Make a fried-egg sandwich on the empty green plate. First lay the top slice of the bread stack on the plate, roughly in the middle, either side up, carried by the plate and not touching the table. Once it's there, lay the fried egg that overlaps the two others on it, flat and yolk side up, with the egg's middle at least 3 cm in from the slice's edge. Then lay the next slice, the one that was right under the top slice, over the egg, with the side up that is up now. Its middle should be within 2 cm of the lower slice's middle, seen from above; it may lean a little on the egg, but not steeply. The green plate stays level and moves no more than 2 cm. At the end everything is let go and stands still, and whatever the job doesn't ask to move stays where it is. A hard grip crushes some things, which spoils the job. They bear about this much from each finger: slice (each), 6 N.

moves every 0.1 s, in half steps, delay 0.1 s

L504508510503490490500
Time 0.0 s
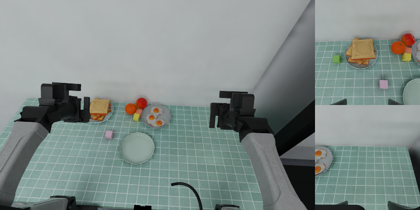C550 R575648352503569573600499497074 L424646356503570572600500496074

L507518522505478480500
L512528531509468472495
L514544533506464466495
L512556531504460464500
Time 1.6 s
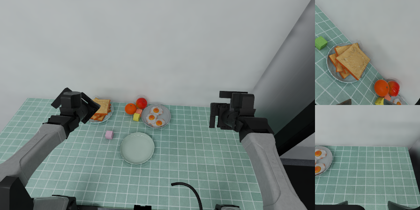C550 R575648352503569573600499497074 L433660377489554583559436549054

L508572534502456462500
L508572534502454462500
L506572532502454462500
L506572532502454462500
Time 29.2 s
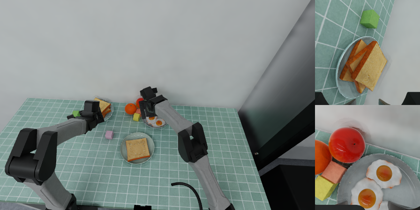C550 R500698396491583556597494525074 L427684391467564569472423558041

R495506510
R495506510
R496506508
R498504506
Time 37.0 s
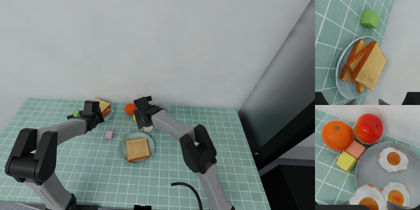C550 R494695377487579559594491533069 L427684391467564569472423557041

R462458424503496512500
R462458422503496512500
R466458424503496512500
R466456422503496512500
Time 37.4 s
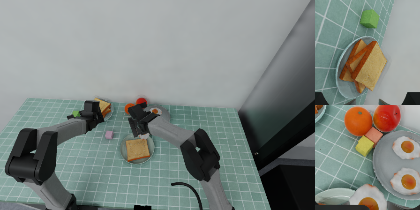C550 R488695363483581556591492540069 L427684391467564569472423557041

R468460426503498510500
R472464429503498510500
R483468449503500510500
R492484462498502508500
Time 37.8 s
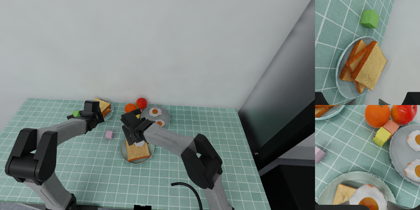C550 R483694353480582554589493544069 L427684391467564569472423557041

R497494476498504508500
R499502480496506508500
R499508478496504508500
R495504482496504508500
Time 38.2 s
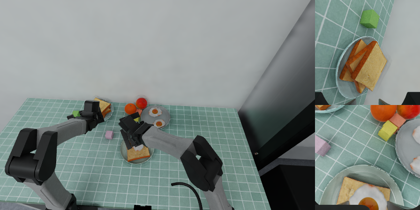C550 R484696350481583552590493544069 L427684391467564569472423557041

R493504486499504510500
R490504491499502510500
R490508491499502510500
R488512491497502510500
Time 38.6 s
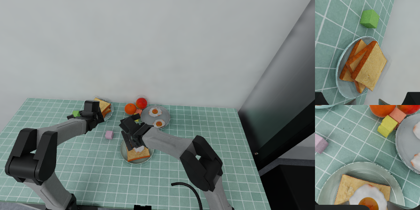C550 R484697350481583552590493543069 L427684391467564569472423557041

R488516493497502510500
R490514491496502508500
R490514491496502508500
R491516488494502508500
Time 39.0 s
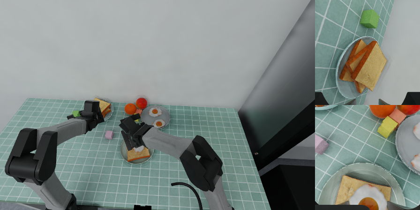C550 R483697350481583552590494543069 L427684391467564569472423557041

R492516490496502508500
R492516490496502506500
R492516490496502506500
R492512490496500506500
R492508492496500506500
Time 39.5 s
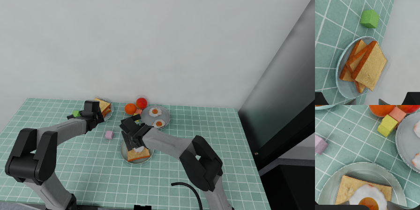C550 R483698350480583552591495542069 L427684391467564569472423557041

R494504494
R494500496
R496498498
hold
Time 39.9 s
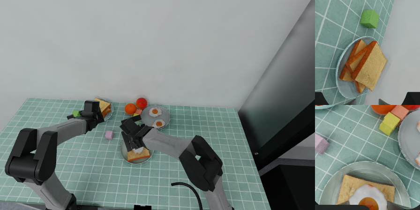C550 R482699349478583551591498542069 L427684391467564569472423557041

hold
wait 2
R502498500500500498514
R502500500500500498505
hold
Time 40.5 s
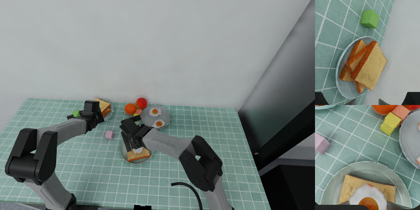C550 R482699349478583551591498542074 L427684391467564569472423557041

hold
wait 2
R502474500510498503500
R502450500518498507500
R522420499527500511500
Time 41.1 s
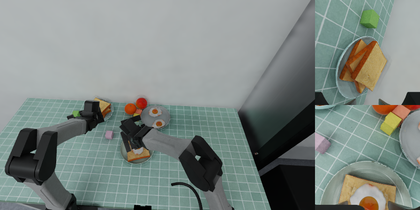C550 R483700347478583551590498543074 L427684391467564569472423557041

R540382504535500516500
R561372511533502516500
R571382518529502513500
R567412523522502509500
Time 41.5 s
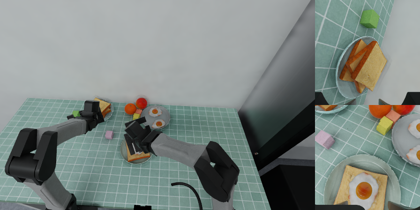C550 R489688344472577557590500544074 L427684391467564569472423557041

R583436520516504503500
R591448511512502499500
R584446506510500499500
R578440502508498502500
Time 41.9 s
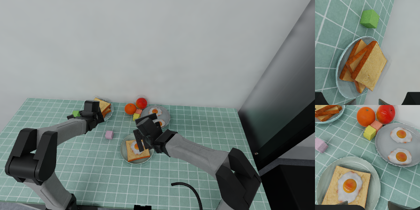C550 R502681346473574562591498541074 L427684391467564569472423557041

R574444498506496502500
R572458490
R565470487
R553478485500496496500
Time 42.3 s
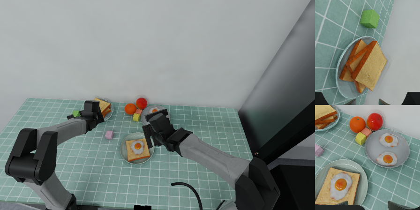C550 R509675346472571564591499541074 L427684391467564569472423557041

R547482486500496496500
R545484488
R544482490
R542482490
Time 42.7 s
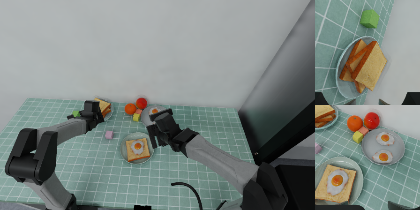C550 R513673345472572563591499542074 L427684391467564569472423557041

R538482490
R538482490
R538484490
R534486490
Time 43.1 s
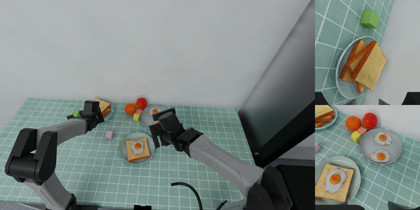C550 R515672345471572563591499542074 L427684391467564569472423557041

R528488491
R524490491
R522492493
R522490493
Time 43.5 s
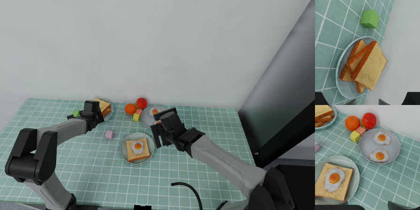C550 R516672345471572563591499542074 L427684391467564569472423557041

R522490493
R520492493
R512494495
R506500498
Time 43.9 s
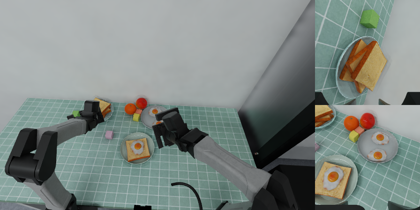C550 R519670344472572564591498542074 L427684391467564569472423557041

hold
hold
hold
hold
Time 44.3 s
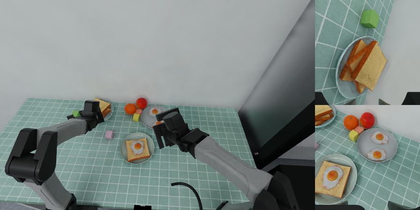C550 R519671344472572563590498543074 L427684391467564570472423557041

hold
L496518506504500504500
L495534512508500506500
L493540514510500505500
L491544516510500507500
L491530518512500507500
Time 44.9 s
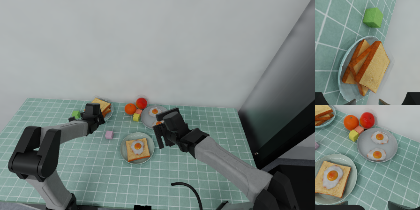C550 R519671344472572563590498543074 L428691392467563571473422556041

L489516523516498507500
L487508523514498507500
L487506519512496507500
L485508515512496507500
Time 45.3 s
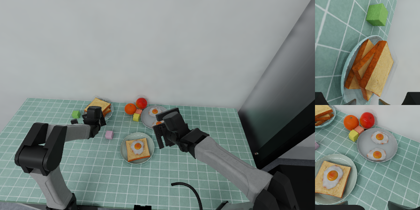C550 R519671344472572563590498543074 L428694394467558575475418552041

L485512513510496507500
L485518511508496508500
L485514511506496508500
L484508507506496506500
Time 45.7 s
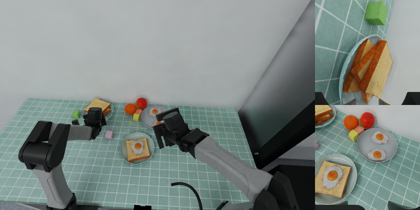C550 R519671344472572563590498543074 L427696396466555577476416549041

L486502505504496506500
L486502503504496504500
L486506503
L486508501
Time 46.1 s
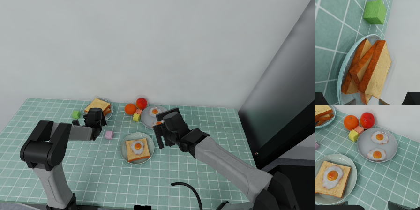C550 R519671344472572563590498543074 L427695396466553578476415547041

L490508499
L494506498
L494502500
hold
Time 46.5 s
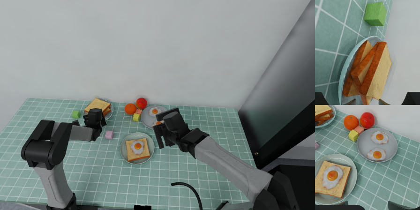C550 R519671344472572563590498543074 L426696396464552577477415547041

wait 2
L490500501
L482502501500496500500
L478502499
L480504499
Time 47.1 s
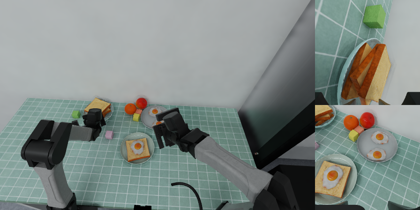C550 R519671344472572563590498543074 L424696396463552577477415547041

L482504499498496500500
L484504499
L484504499
L486504499
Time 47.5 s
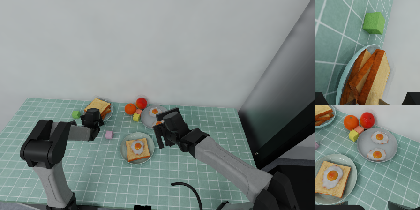C550 R519671344472572563590498543074 L422696396461552576476415546041

L492504498
hold
L504502500
L504502500
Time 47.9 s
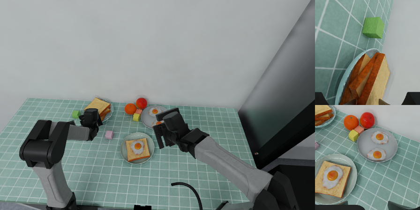C550 R519671344472572563590498543074 L420696396461552576476415546041

L504502500
L504502500
L504502500
hold
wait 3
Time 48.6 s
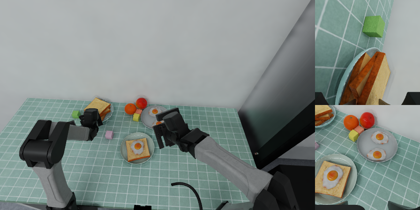C550 R519671344472572563590498543074 L421696396462552576476415547041

L500502500500498500478
L500502498500498500478
L498502498500498500490
L498500500500498500505
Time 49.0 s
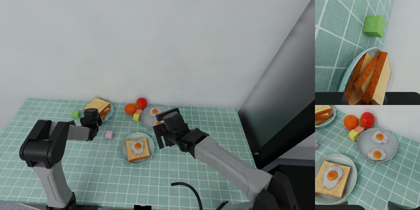C550 R519671344472572563590498543074 L421697396462552576476415547019

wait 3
L498492500506498504500
L498484500512498507500
L498476500521498511494
L498466502529498515494
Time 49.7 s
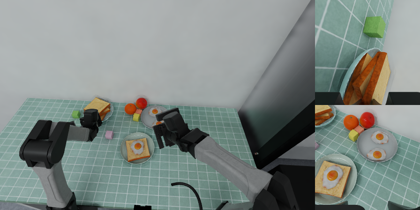C550 R519671344472572563590498543074 L420697395461550577477414545017

L496458508533498516500
L501448512535500516500
L505444514533500514495
L507442512531500512495
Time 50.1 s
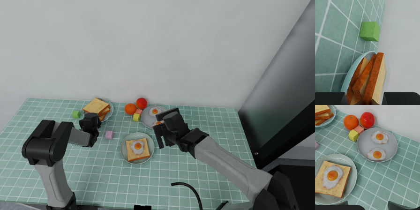C550 R519671344472572563590498543074 L419695395457540581482408535012

L509442512527500513500
L506446508525500511500
L508442504523500511500
L508438500521500511500
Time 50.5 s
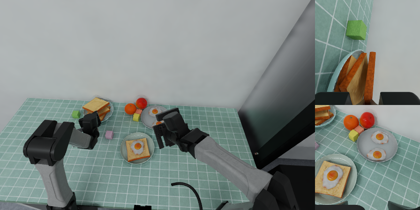C550 R519671344472572563590498543074 L419690396456529585487404526009

L510436496523500511500
L512430491527500511500
L512432495524500509500
L510436499522500507500
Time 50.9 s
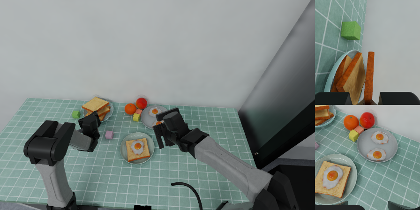C550 R519671344472572563590498543074 L420688394456524586491403522009

L508440506518500503500
L506446504516498503500
L506452502514498501500
L506452504514500501500
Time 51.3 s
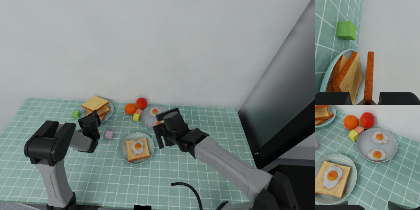C550 R519671344472572563590498543074 L420686394455522586492402521009

L506456504512500501500
L502462502510500501500
L500476502508500500500
L500492500
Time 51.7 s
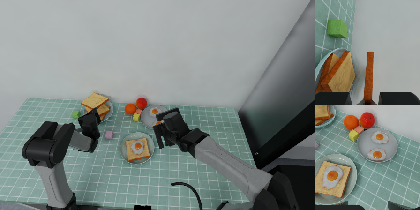C550 R519671344472572563590498543074 L420680395455516588492401514009

L500504500
L500508498
L500508498
L500508498
L500506500
L500506500
L500506500
L500506500
L500506500
L500506500
L500506500
L500506500
L500506500
L500506500
L500506500
L513506483498512500500
L526506469496522500500
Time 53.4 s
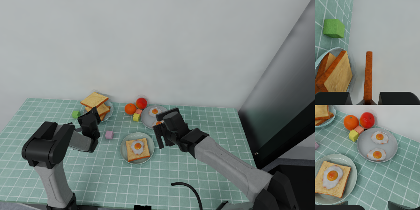C550 R519671344472572563590498543074 L420681394455516588492401514009

L545504448498536500500
L559480441504548500500
L552460463512540499500
L554454465514542499500
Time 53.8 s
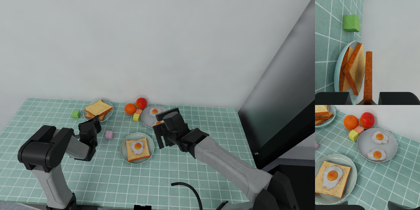C550 R519671344472572563590498543074 L428687383473524593495403523009

L556456459514546499500
L544464462512538499500
L548466458510542499500
L556466453512548499500
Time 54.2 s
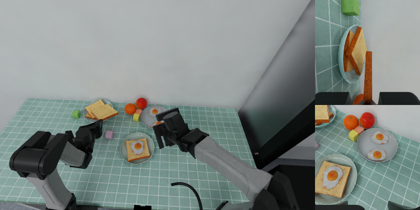C550 R519671344472572563590498543074 L434686376491524597498403524009

L546468460510540499500
L550470453510542499500
L557470449510546501500
L546472458510538501500
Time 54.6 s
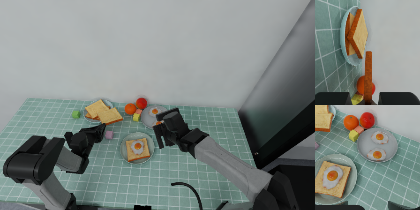C550 R519671344472572563590498543074 L441685368510524596501403524009

L550474451510542501500
L555476445510548499500
L544476454510538499500
L549476447510542499500
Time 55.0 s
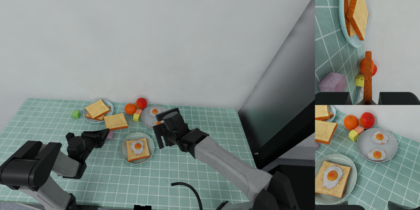C550 R519671344472572563590498543074 L446686361526525593504403525009

L555476441510548501500
L544476452510540501500
L547482446508542502500
L551492437504546502500
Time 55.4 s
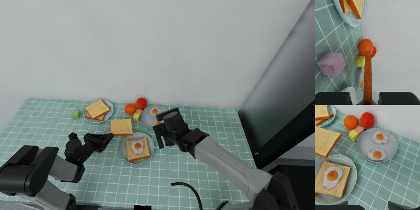C550 R519671344472572563590498543074 L454683353546521586508402520009

L541496446502538500500
L547498438500542500500
L549502433498544502500
L543504440498540502500
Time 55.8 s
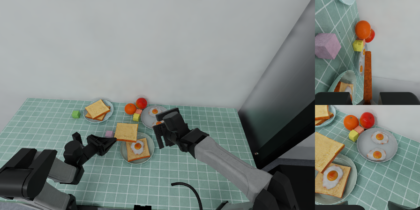C550 R519671344472572563590498543074 L459682346559520579510402518009

L541514446496536502500
L542526450494534502500
L540532452492532504500
L532532458492528504500
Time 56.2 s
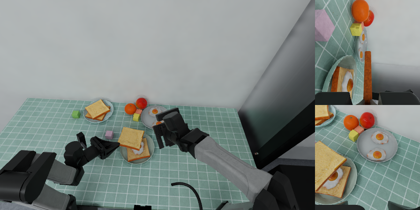C550 R519671344472572563590498543074 L464684340570521569513402517009

L523520471496520502500
L517522479496514502500
L513524487496510502500
L510522492500508502500
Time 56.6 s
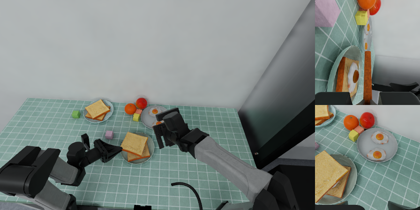C550 R519671344472572563590498543074 L466688337574525563515403520009

L510518496504506502500
L508512498506506502500
L510510499506506502500
L508502500508504502500
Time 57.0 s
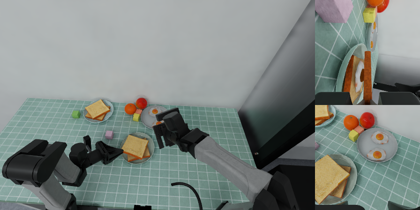C550 R519671344472572563590498543074 L467691336574526562516404521009

L506500500506504502500
L506498502506504502500
L504498502506504502500
L504498502504504502500
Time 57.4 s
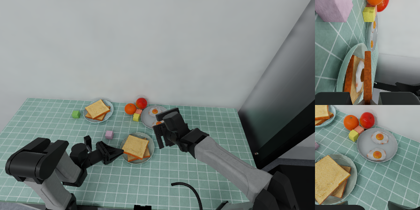C550 R519671344472572563590498543074 L467691336574526562516403520009

L504498502
L504498502
L504498502
L504498502
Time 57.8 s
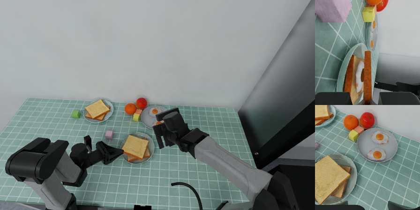C550 R519671344472572563590498543074 L467691336574526562517403519009

L504498502
hold
hold
hold
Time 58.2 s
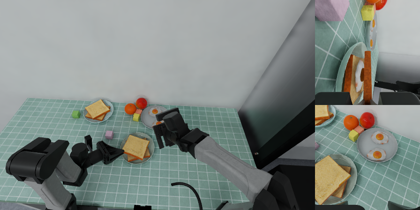C550 R519671344472572563590498543074 L468691336575525561517403518009

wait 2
L500498502496498504512
L502498504494498508512
L504500506483498521516
L504506508474496531508
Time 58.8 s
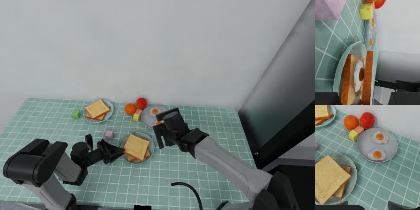C550 R519671344472572563590498543074 L469689336576526559520403517024

L500522506462494540511
L494548498450490547500
L485574487439488551505
L481582477437488553500
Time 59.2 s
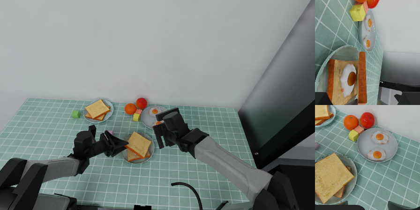C550 R519671344472572563590498543074 L472685341571542556535409524035

L473568471444490551500
L466552470454490546500
L458536464466492538500
L454520458473492529500
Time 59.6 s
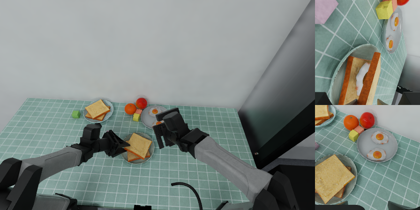C550 R519671344472572563590498543074 L471691339559567545551425543036

L452496456481494521500
L450474460489494515500
L448454465493494510500
L444442463494494508500
